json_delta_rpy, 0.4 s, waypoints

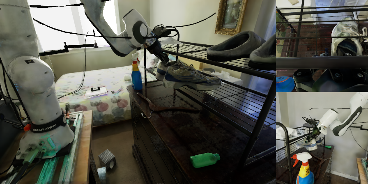R 623 184 237, 63 11 -76, 9 -99 -8, 32. Camera 266 -548 440, 20 88 -43, 97 -25 -6

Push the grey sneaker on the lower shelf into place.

{"arm": {"position": {"x": -8.2, "y": 0.5, "z": -4.6}, "rotation": {"roll": 0.7, "pitch": 1.1, "yaw": -0.7}}}
